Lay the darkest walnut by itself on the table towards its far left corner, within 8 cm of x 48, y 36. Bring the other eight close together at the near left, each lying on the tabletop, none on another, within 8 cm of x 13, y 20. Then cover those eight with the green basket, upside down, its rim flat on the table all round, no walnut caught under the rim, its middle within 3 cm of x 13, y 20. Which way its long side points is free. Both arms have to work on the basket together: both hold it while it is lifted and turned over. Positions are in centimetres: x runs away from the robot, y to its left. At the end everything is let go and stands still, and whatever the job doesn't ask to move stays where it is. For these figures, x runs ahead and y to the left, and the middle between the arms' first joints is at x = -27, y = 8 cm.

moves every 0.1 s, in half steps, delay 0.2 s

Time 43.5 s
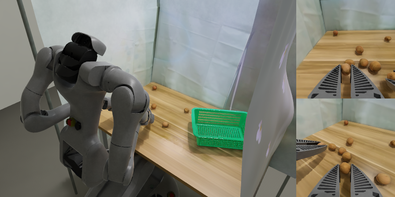C534 R502730534510566574599501486033e463675394 L479725558551556565578502437028e364668464

R493510511e489498512 L498518501500498497490e501498492
R492508509e489498509 L497514503
R492508506 L498510501
R494508505 L500508500
R497508503 L501508502
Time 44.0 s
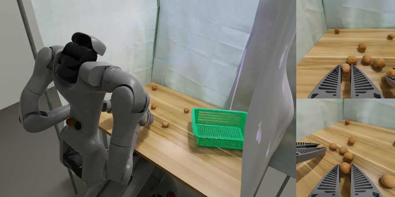C534 R501733536509566574599501487033e462675395 L477729558551555566579502438028e363667463

R497508503 L503510500
R498508501 L504510499
R500506500500498500514 L506504498499502498514
R500504500500500500512 L507500499499502498512
R500502500499500498508 L506498500499500498508
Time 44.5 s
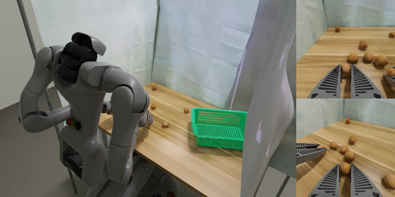C534 R500735537509566574599501487034e462675395 L476732559550556566579502438029e363667463

L506496500
L506496500
L506496500
hold
hold
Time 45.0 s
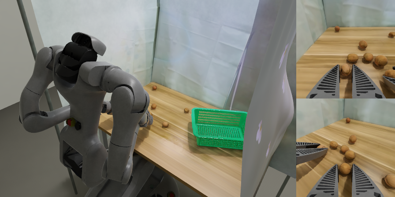C534 R500735537509567574599501487042e462675395 L477732559551556566579501438037e363667463

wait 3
R503482495 L502482499
R507464489 L505464496
R520456483501506502517 L521456500500504500522
R532458476501510502517 L536456506500508500522
R545470467498510501510 L553462513502508499512
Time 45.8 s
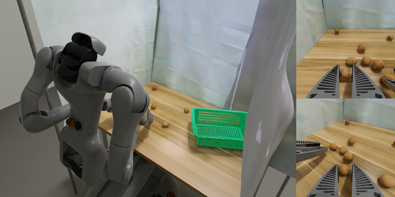C534 R502730535510566574599500486046e462675395 L478727558551556565578501438042e364668464

R550478466498510501500 L563472515502508499500
R554488468500510500500 L567484520500506500500
R554494468500510500500 L565492521500506500500
R526498481500506503500 L540494516
R521500485500504503500e487496503 L534498513501504502500
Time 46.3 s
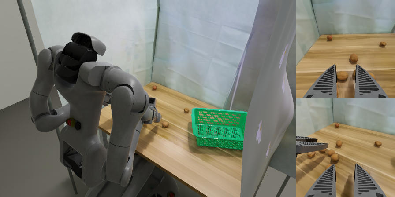C534 R515723528517566573597500477059e462674393 L492720562555556562574500433058e373674472

R530502483500506503500 L539504509500506500500
R533500483500508500500 L539502512
R518500490 L525502508
R518502490 L522504505500502500500
R519502492501504502500 L520506504
